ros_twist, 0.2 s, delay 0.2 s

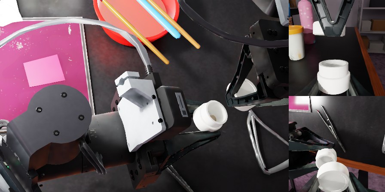R 234 -256 172, -2 32 -95, 6 -95 -32, 32. L 230 -223 114, 12 -99 -1, -99 -12 1, 31. Camera 3 3 713, 39 -25 -89, -15 -97 20

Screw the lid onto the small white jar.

right_twist: {linear: {x: -0.001, y: -0.002, z: -0.001}, angular: {x: 0.00, y: -0.01, z: 0.00}}
right_gripper: {position: 0.021}
left_twist: {linear: {x: 0.000, y: 0.000, z: 0.000}, angular: {x: 0.00, y: 0.00, z: 0.00}}
left_gripper: {position: 0.019}
